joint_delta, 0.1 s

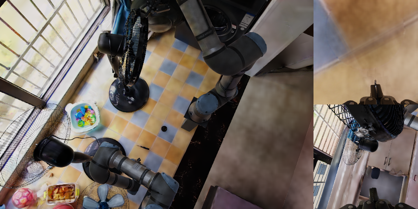R joints -117 -98 -55 -156 155 33, 419 -422 1201, 19 92 -33, -96 10 -27, 0. L joints -90 -197 -110 37 90 -152, 270 195 42, 0 0 -100, 47 88 0, 4. Camera 113 80 1929, 12 -23 -97, -89 -46 0

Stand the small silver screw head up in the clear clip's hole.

R500500500500500500499 L498502496503501499496
